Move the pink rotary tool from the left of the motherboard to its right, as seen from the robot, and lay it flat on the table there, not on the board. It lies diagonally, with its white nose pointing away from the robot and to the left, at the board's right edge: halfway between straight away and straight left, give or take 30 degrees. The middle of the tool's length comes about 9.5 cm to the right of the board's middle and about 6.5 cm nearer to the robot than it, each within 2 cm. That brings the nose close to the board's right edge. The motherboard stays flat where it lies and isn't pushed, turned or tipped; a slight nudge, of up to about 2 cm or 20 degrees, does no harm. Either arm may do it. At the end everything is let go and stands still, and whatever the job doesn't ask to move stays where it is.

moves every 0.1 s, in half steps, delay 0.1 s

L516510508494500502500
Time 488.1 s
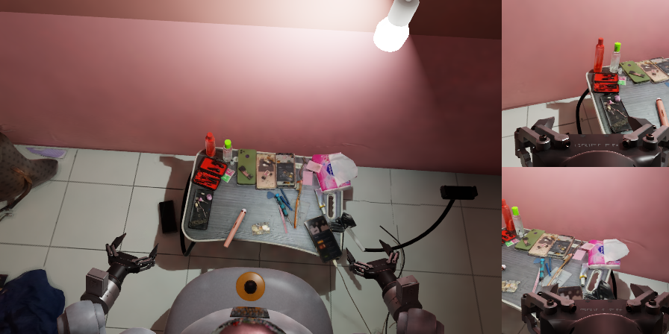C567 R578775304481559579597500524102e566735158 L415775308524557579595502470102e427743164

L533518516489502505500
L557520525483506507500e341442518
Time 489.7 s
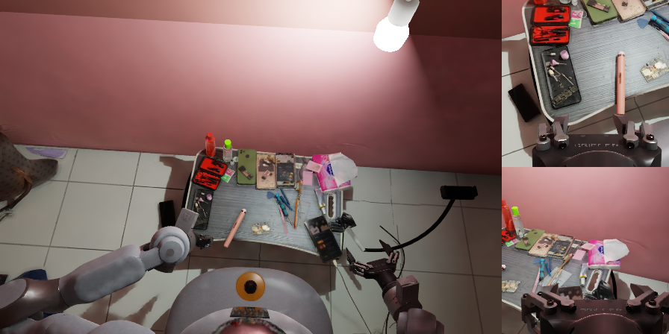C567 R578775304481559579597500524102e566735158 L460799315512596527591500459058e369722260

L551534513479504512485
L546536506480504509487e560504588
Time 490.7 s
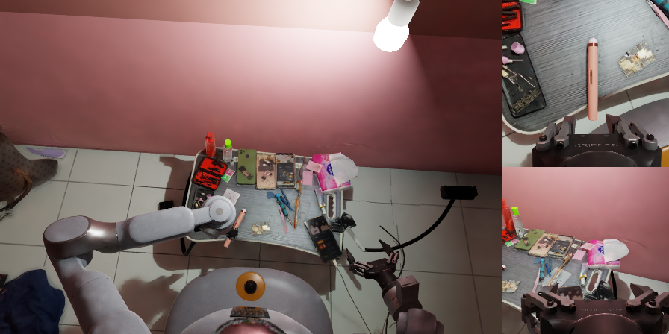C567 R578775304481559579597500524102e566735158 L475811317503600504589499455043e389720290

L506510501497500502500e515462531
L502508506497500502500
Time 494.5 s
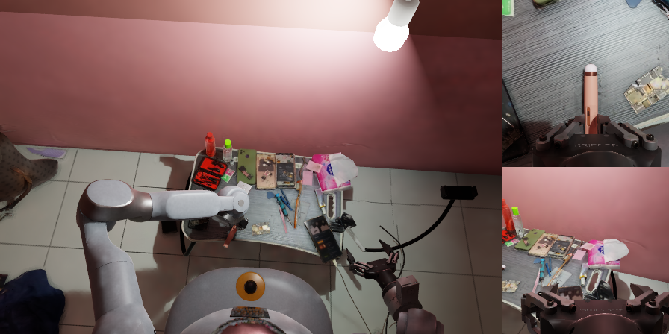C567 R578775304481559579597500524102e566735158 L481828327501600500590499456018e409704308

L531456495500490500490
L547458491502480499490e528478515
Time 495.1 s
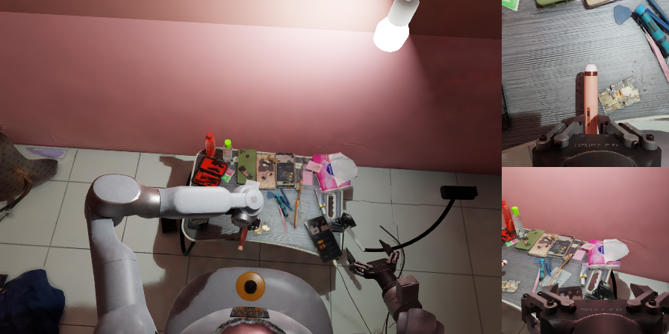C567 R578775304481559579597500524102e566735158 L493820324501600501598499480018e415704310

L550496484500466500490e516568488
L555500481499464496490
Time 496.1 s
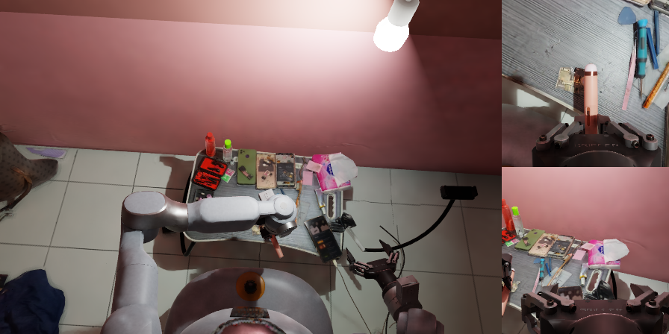C567 R578775304481559579597500524102e566735158 L516820317500600503590499543018e429727306

L549512480496464498490
L542510487499470498490
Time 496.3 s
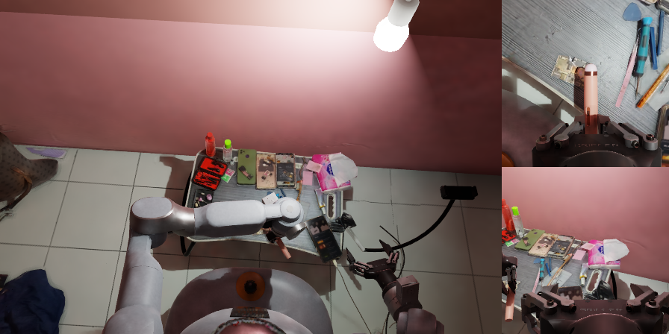C567 R578775304481559579597500524102e566735158 L521821315500600502584499554018e433730304

L529508492500478500490
L521512492500490500490
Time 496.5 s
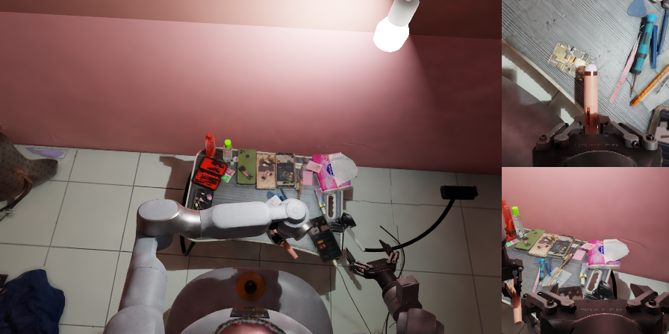C567 R578775304481559579597500524102e566735158 L524822314500600502579499561018e436732304

L517514496500494500490
L515514497e515522487
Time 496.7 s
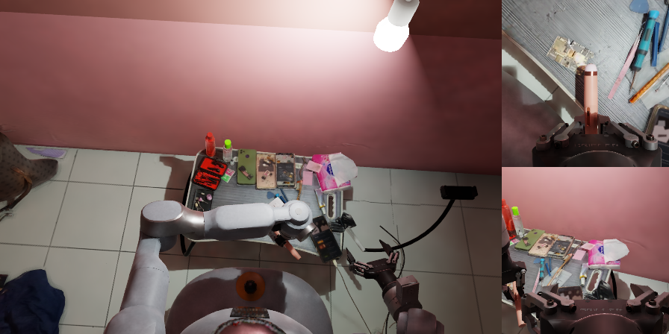C567 R578775304481559579597500524102e566735158 L526823313500600501578499563018e438734303

L512512496e512520486
L511510492
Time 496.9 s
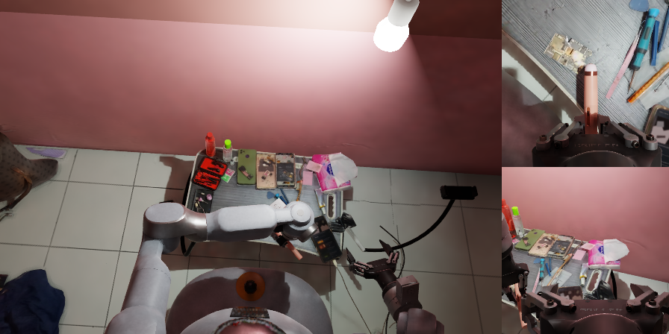C567 R578775304481559579597500524102e566735158 L527824313500600502577499563018e439735302

L512508496500498500490
L510508497
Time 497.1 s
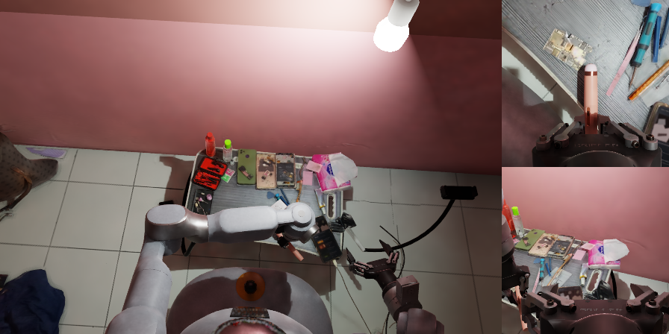C567 R578775304481559579597500524102e566735158 L528825313500600501577499564018e440736302

L510510497500496500490
L508508497
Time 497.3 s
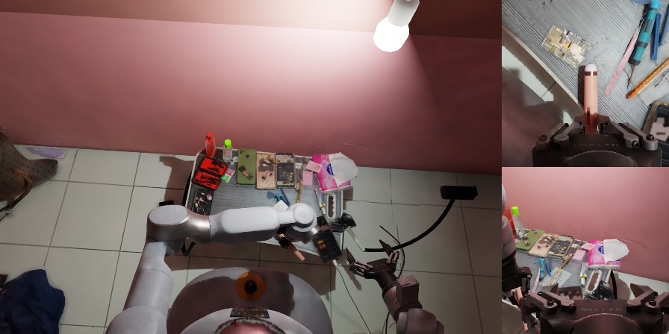C567 R578775304481559579597500524102e566735158 L529825313500600501576499564018e441736301

L504504499
hold
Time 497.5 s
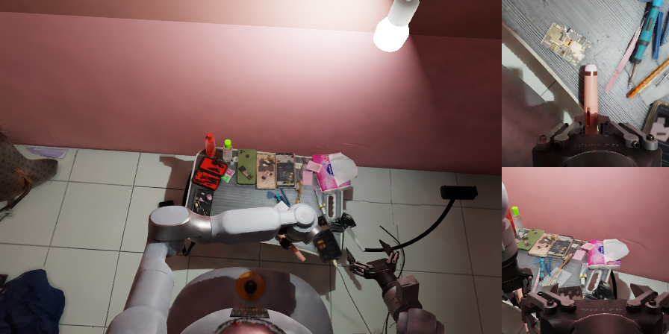C567 R578775304481559579597500524102e566735158 L529826312500600501576499565018e441737301

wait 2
L503506500
L503512500
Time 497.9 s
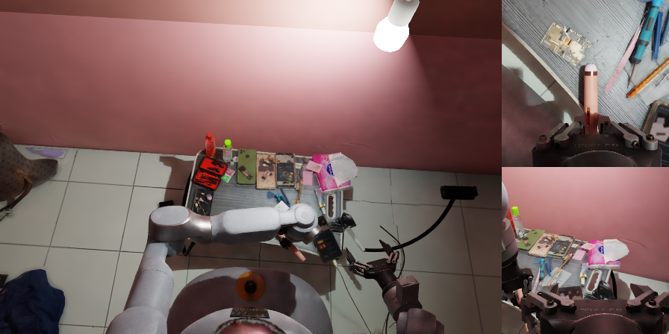C567 R578775304481559579597500524102e566735158 L529826313500600502576499565018e442737301

L502514499
L499508498
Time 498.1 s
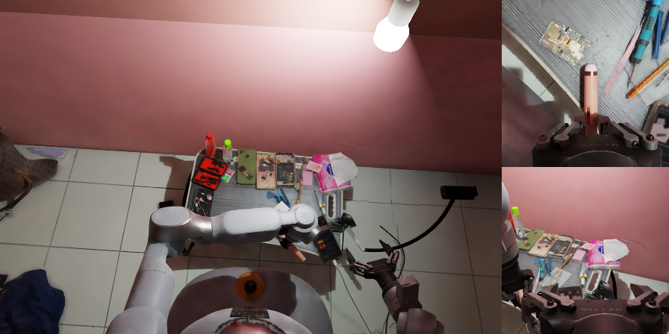C567 R578775304481559579597500524102e566735158 L529828313500600502576499565018e442737301

L500508500
L500508500
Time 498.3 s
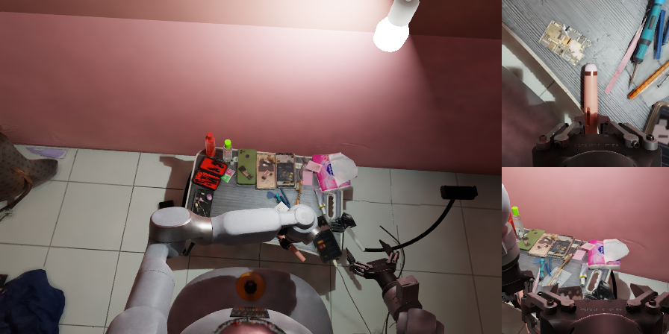C567 R578775304481559579597500524102e566735158 L529828313500600502576499565018e442738300

L500512500
L502510499
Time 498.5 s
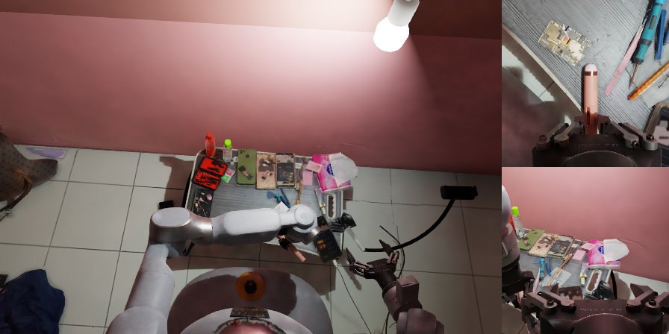C567 R578775304481559579597500524102e566735158 L529829313500600502576499565018e442738300

L502510499
L500500500
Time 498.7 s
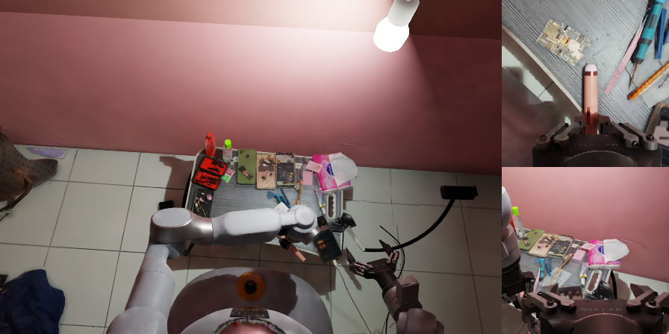C567 R578775304481559579597500524102e566735158 L530829313500600502576499565018e442738300

L500500500
hold
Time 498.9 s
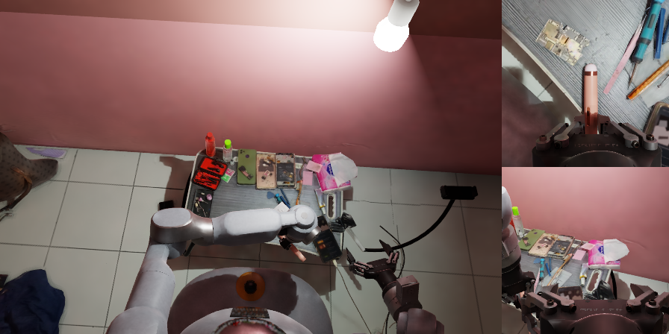C567 R578775304481559579597500524102e566735158 L530829313500600502576499565018e442738300

hold
L500500500500500500517
L500500500500500500517
L500500500500500500515
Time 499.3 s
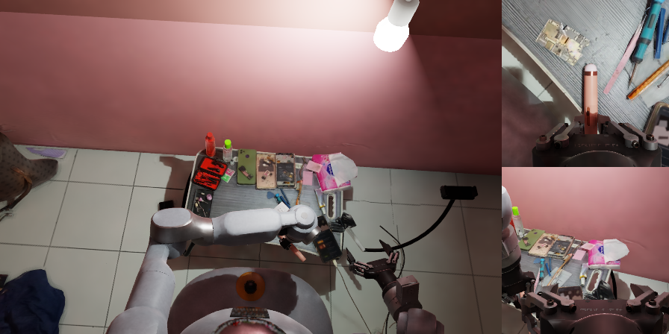C567 R578775304481559579597500524102e566735158 L530829313500600502576499565023e442738300

L500500500500500500505
hold
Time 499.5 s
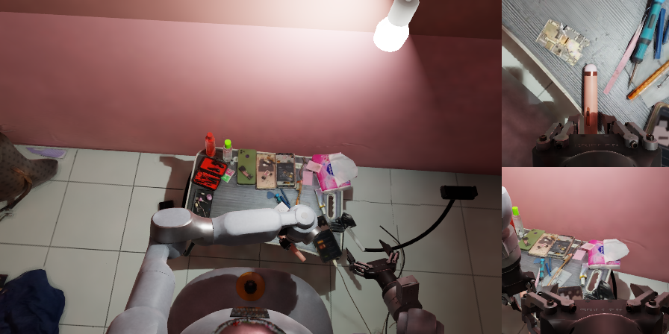C567 R578775304481559579597500524102e566735158 L530829313500600502576499565033e442738300

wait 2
L500484500
L502468499
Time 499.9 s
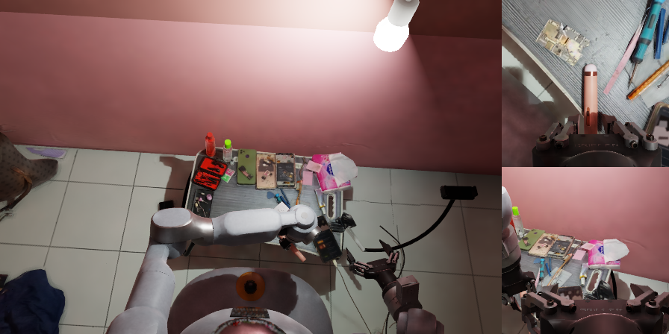C567 R578775304481559579597500524102e566735158 L530829312500600501576499565033e442738300

L506438498502500499515
L508418497502500499515
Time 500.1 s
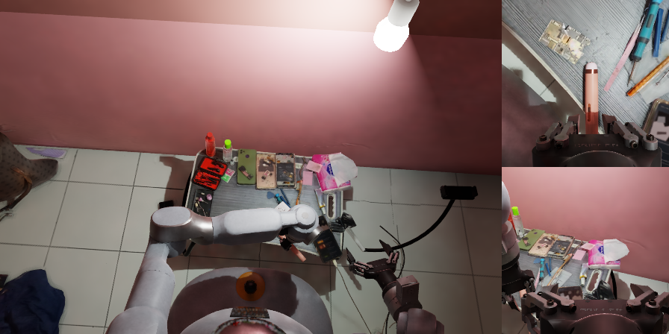C567 R578775304481559579597500524102e566735158 L530824312499600501576500565037e442736302

L513418494502500499524
L515430490502500499516
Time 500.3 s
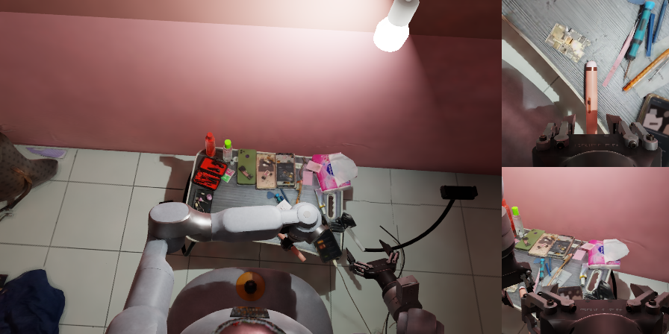C567 R578775304481559579597500524102e566735158 L531816311499600502576499565050e442733304

L511462492500500500510
L508484497
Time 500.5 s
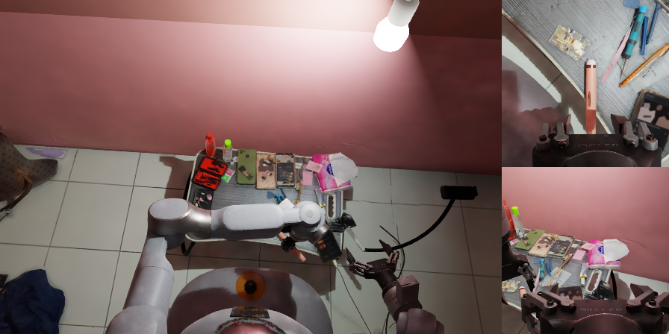C567 R578775304481559579597500524102e566735158 L532812310499600502576499565059e442731305

hold
hold
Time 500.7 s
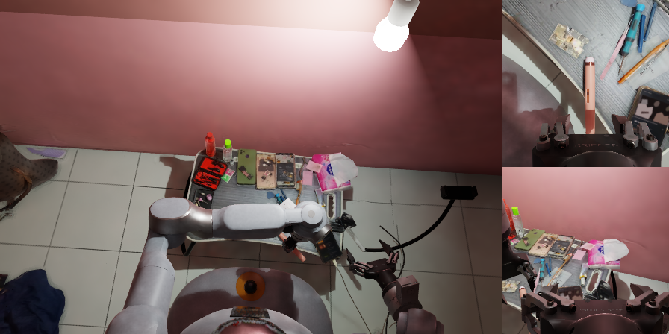C567 R578775304481559579597500524102e566735158 L532811310499600502576499565060e443730305

hold
hold
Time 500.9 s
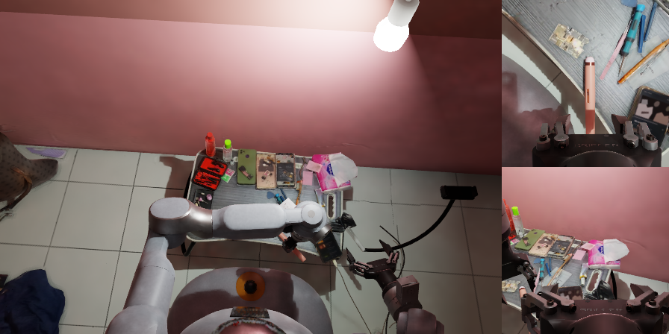C567 R578775304481559579597500524102e566735158 L532811310499600502576499565060e443730305

hold
hold
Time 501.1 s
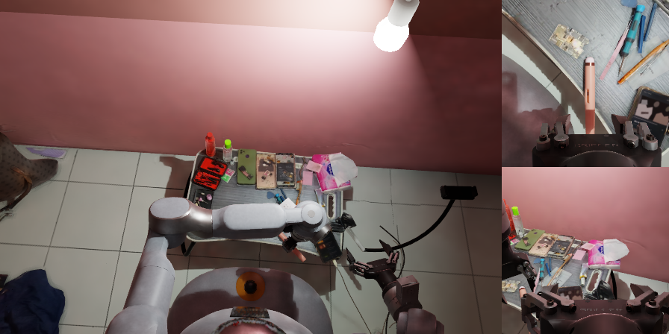C567 R578775304481559579597500524102e566735158 L532811310499600502576499565060e443730305

hold
hold
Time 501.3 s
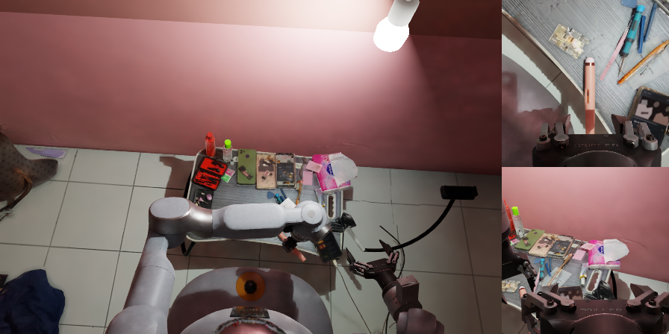C567 R578775304481559579597500524102e566735158 L532811310499600502576499565060e443730305

hold
hold
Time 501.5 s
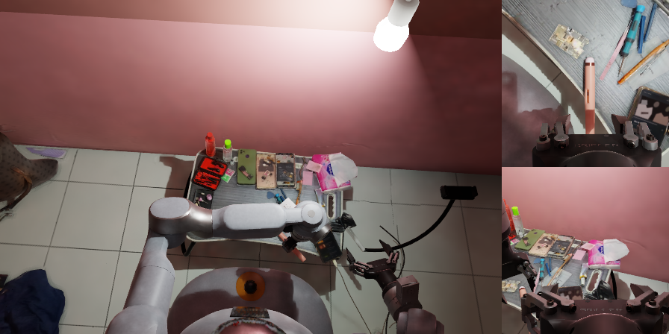C567 R578775304481559579597500524102e566735158 L532811310499600502576499565060e443730305

hold
hold
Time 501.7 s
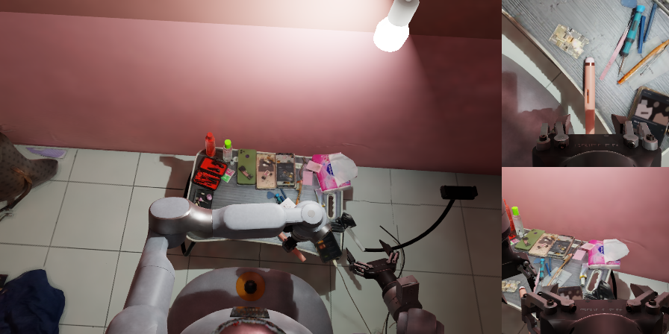C567 R578775304481559579597500524102e566735158 L532811310499600502576499565060e443730305

done
